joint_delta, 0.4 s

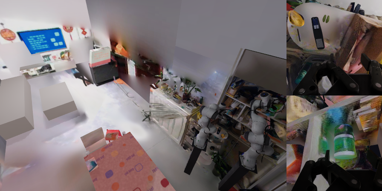R joints -33 -57 27 -117 -7 102 40, 352 -310 674, 45 -58 -68, 78 62 0, 83. L joints -25 -33 5 -163 6 138 -10, 345 177 219, 13 -4 -99, 27 96 0, 64. Camera -1488 495 1805, 70 38 -61, 48 -88 0

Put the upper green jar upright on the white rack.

R494516494477497532500501 L500500500500500499500501
